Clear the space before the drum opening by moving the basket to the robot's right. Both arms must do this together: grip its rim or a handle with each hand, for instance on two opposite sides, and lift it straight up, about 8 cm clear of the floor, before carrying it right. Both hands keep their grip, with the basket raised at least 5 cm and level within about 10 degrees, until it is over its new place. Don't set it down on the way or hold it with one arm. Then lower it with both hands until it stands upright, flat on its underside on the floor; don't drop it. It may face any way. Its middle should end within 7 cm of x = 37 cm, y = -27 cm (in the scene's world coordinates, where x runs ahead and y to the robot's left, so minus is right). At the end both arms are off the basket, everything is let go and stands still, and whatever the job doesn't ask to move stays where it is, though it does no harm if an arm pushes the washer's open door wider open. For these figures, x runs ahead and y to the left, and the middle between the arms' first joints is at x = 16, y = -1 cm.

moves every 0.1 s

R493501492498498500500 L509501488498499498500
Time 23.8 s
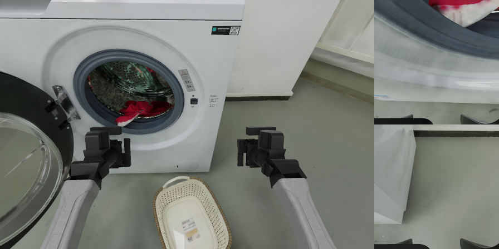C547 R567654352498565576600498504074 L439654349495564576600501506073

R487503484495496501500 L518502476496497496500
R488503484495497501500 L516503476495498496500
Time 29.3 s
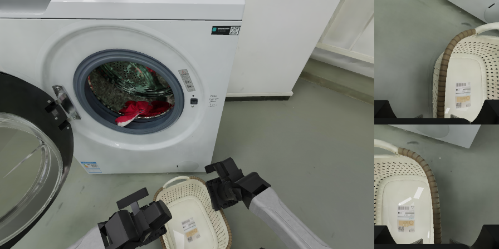C547 R535678314475592529592513538041 L482678292507590544589474538042

R499505508505500502500 L506505503502501496500
R499501508505500502500 L506502502502502496500
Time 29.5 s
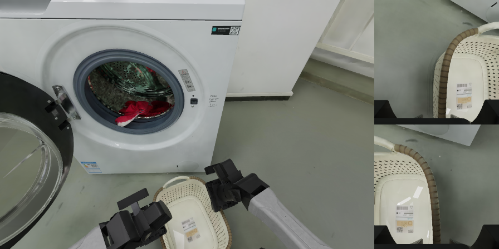C547 R536680313475592529592513538041 L481679292507590544589474539042

R499496509505500502500 L506499502502502496500
R499494509505500502500 L507496503502502496500
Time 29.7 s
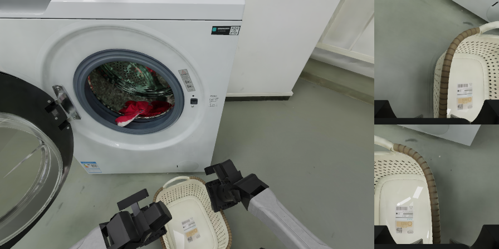C547 R535680313475592529592513538041 L482680292507590544588474539042

R499494509505500502500 L506496503502502496500
R499494508505500502500 L506496502502502497500
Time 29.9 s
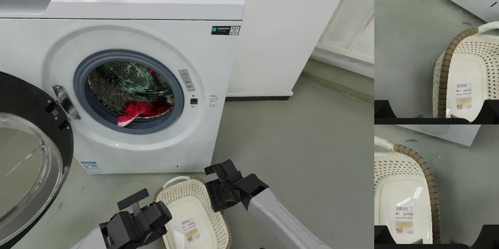C547 R535680314475592530592513538041 L482679292508589544588473538042

R499494508505500502500 L505496502501502497500
R500494507504500501500 L504497501501501497500
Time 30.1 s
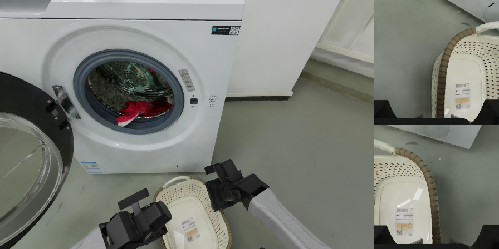C547 R535680315474591531592513538041 L482679292509589545588472537042

R500495505503500501500 L503498500
R500497503 L503498500
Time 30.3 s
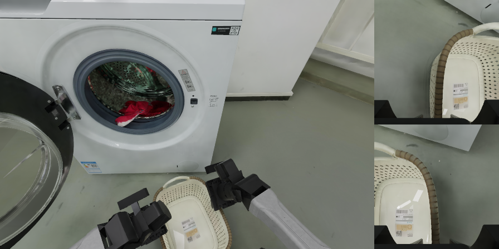C547 R535679315474591532592513538041 L483678293511588546588470537042

R500497502
R500498501
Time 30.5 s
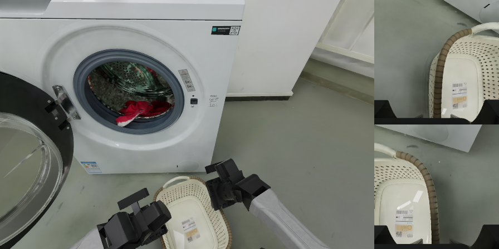C547 R535679315474591533592513538041 L483678293511588546588470537042

hold
hold
